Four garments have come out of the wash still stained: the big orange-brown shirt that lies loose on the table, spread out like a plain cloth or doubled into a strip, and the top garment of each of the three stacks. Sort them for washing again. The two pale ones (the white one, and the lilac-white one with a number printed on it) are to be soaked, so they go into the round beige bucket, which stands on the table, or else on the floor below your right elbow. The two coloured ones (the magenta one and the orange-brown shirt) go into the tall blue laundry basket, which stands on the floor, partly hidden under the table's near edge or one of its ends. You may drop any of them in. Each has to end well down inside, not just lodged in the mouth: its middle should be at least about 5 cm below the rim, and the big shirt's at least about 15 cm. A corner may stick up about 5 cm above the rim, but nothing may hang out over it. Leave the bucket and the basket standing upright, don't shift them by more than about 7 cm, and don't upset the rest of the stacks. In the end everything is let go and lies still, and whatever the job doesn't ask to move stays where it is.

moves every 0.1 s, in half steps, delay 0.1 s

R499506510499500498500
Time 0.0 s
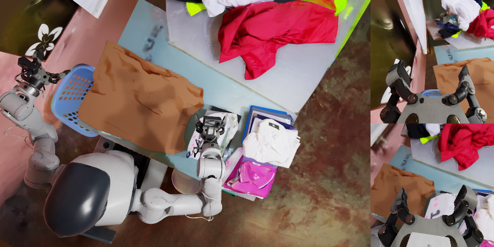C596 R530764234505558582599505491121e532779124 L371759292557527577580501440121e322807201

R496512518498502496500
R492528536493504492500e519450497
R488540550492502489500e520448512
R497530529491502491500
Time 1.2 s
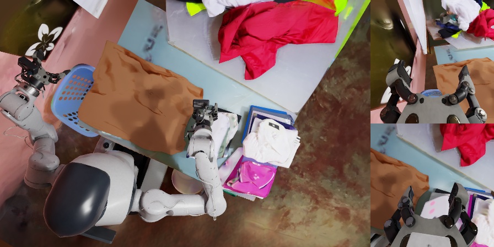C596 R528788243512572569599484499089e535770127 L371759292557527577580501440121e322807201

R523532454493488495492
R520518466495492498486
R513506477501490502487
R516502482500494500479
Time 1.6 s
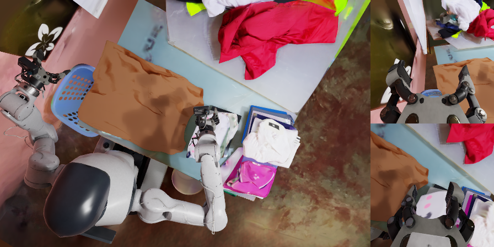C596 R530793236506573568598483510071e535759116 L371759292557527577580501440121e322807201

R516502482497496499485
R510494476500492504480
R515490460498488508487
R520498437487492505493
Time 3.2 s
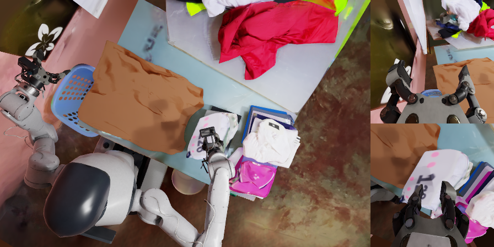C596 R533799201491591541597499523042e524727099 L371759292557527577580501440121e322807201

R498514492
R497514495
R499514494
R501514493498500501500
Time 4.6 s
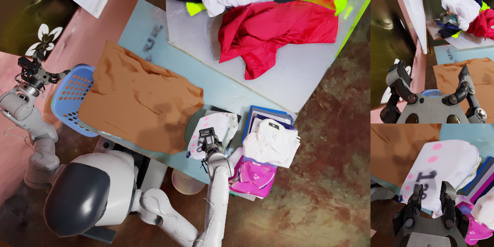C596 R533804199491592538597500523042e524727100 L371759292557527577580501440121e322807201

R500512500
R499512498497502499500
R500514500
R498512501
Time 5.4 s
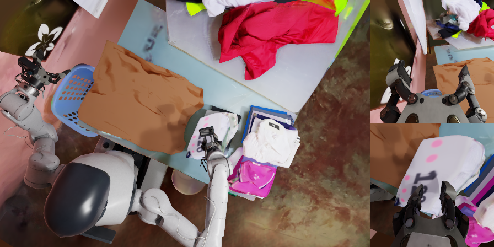C596 R533809199492592537598500522042e526728101 L371759292557527577580501440121e322807201

R499514498
R500514500
R498516501
R498516501
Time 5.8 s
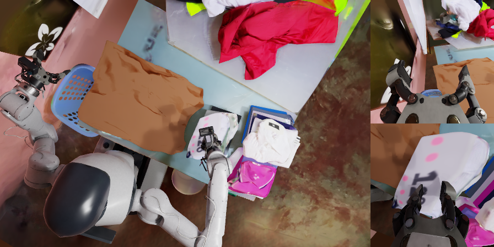C596 R533812199492592537598500522042e526729101 L371759292557527577580501440121e322807201

R500514500
R499514498
R499516498
R501518497
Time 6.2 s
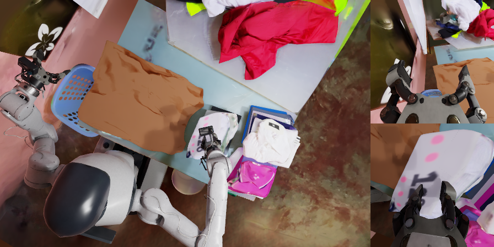C596 R533814199492592538598500522042e527730102 L371759292557527577580501440121e322807201

R500500500
R500500500500500500500
hold
hold
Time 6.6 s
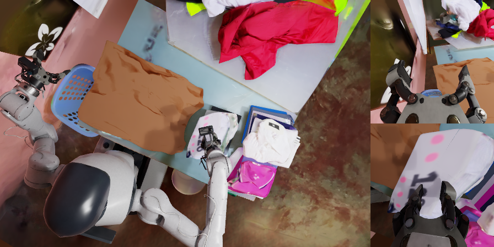C596 R533814200492592538598500522042e527730102 L371759292557527577580501440121e322807201

R501502497500500500460
R499502498500500500460
R499502498498500501471
R498502496498500501491
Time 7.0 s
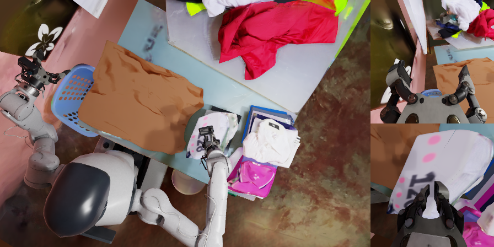C596 R534814200492592538598499522010e527730102 L371759292557527577580501440121e322807201

R499502498498500501491
R499502498500500500491
hold
hold
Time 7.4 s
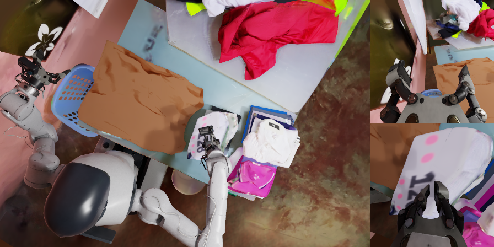C596 R533814200492592538598500522009e527730102 L371759292557527577580501440121e322807201

hold
hold
hold
R501474497500504500492
R500448496500506500492
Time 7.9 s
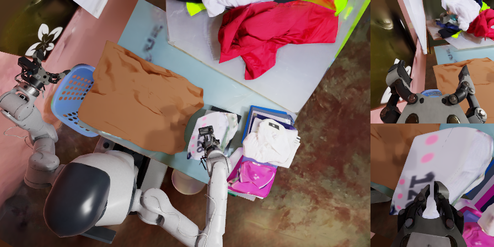C596 R533814199491592538598500522009e526729101 L371759292557527577580501440121e322807201

R504410491502510499492
R507384483504514498492
R510376467503516496492
R508380457503516496492
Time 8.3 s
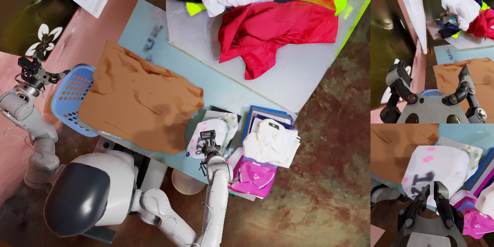C596 R532798195492593536599503514009e520722096 L371759292557527577580501440121e322807201

R507394446503516496492
R507404437503516496492
R506428435501514497492
R506450435501514497492
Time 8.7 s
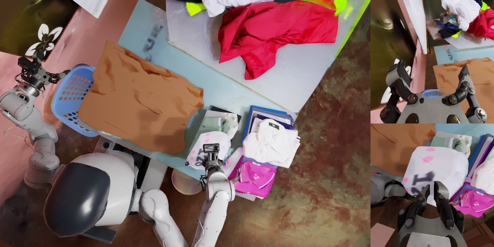C596 R532779182496593536600503503009e506715087 L371759292557527577580501440121e322807201

R503462439500512500491
R502476437501512502491
R500490434501512502491
R500496432501512502491
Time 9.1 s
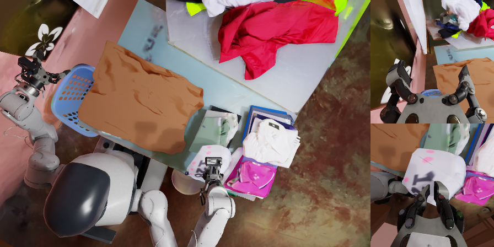C596 R532774169497594534600504495009e494714079 L371759292557527577580501440121e322807201

R500506434501512502491e433494477
R499516435499512503491e434490483
R498520433497512504491
R498524437499510503491
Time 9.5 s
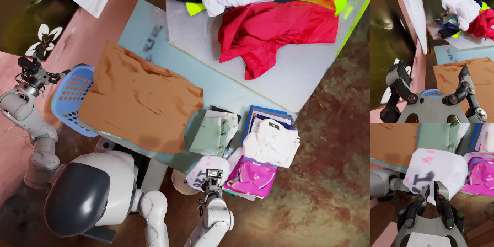C596 R531778154497595532599507488009e482714074 L371759292557527577580501440121e322807201

R499530439499510503491
R498532442499510503491e453498494
R497534445499512503491e455496497
R495538441495512503491
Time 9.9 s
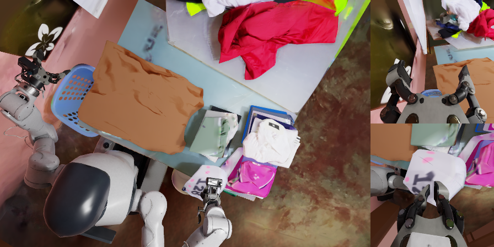C596 R531785142496595531598510481009e473716071 L371759292557527577580501440121e322807201

R493538445496510502491
R494538447499510503491
R495540448499512503491
R494540451498512501491
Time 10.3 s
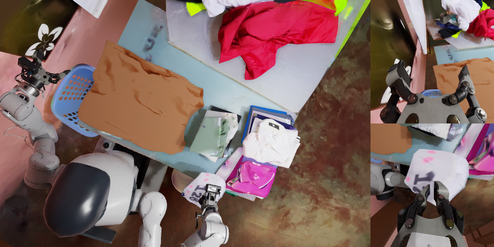C596 R529794129496596527596511474009e467719069 L371759292557527577580501440121e322807201

R492542452498512501491
R492544452498512501491
R492544452498512501491
R491546455498512501491
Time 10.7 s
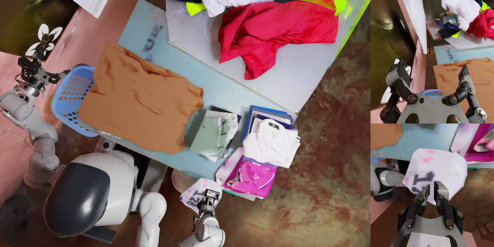C596 R527803118496597524593512466009e461724067 L371759292557527577580501440121e322807201

R491550457498512501491
R491550459498514501491
R494552460498514501491
R495554462497514499491
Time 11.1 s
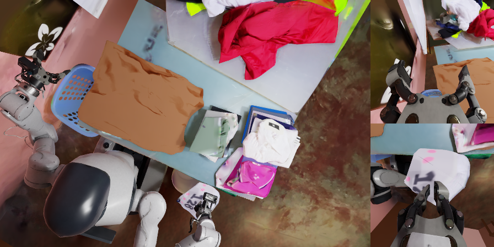C596 R524814109497598520590512458009e457730065 L371759292557527577580501440121e322807201

R494554464497514499491
R495556466498514501491
R496560468498514501491
R497560470498514501491
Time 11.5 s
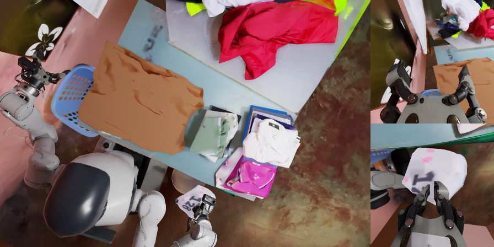C596 R522826100497599517586511450009e454737064 L371759292557527577580501440121e322807201

R497562474497512499491
R498564476497512499491
R497564479498514501491
R500566479497514499491
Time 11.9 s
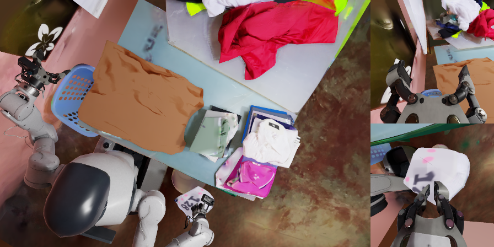C596 R521839094498599513581510443009e454745063 L371759292557527577580501440121e322807201

R500568484497512499491
R500568487498512501491e510534497
R500568487497510499491e512534498
R501570486497510499491
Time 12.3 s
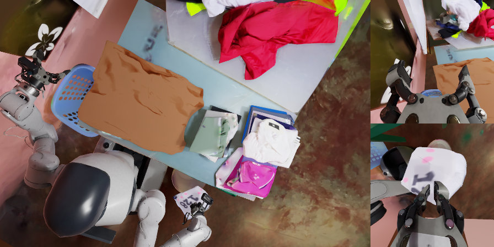C596 R520853089498599510576508436009e455753062 L371759292557527577580501440121e322807201

R501570488497512499491
R501570490497510499491
R501570493497510499491
R502570492496510497491
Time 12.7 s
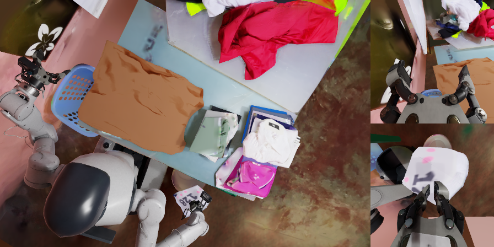C596 R519867086498600507571506430009e456761063 L371759292557527577580501440121e322807201

R502572492496510497491
R501572493496510497491
R502570495496508497491
R500570496496508497491
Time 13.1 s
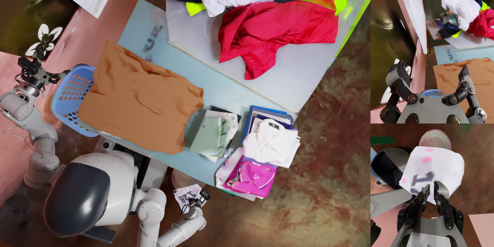C596 R518882083499600503567502426009e458770064 L371759292557527577580501440121e322807201

R502572495496508497491
R500572496498508496491e518542513
R503572496498508496491
R502572495496506497491
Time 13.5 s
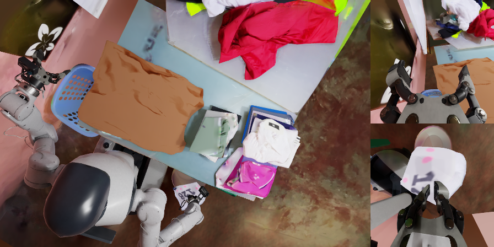C596 R516897082501600500563499422009e460779067 L371759292557527577580501440121e322807201

R503572496496506497491
R502572499496506497491
R503572501496504497491
R503572501498504496491
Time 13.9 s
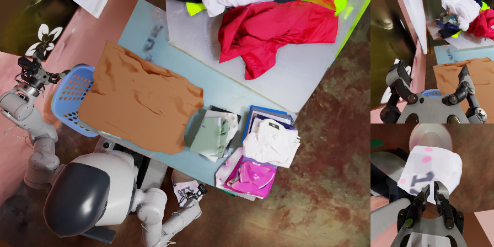C596 R515911080501600496560496420009e464788071 L371759292557527577580501440121e322807201

R505568502
R505558502499504498491
R508546502
R508538502
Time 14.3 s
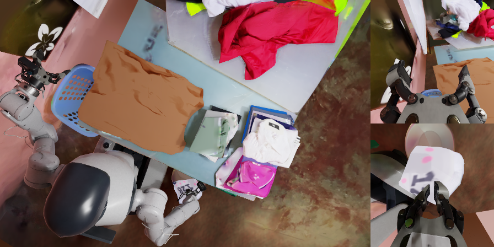C596 R515924080502600495559495419009e467796077 L371759292557527577580501440121e322807201

R507526501
R506520503
R508518502
R508516502
